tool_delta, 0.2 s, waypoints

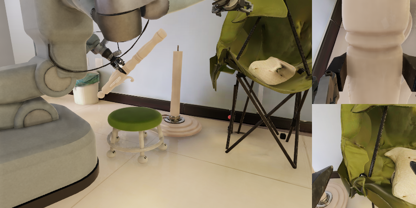R 315 -81 966, 43 28 86, 89 0 -45, 101. L -191 229 1482, 75 66 -4, -26 25 -93, 60. Camera 591, 0 29 96, 100 -1 0

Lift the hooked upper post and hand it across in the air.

L625547495481526514459
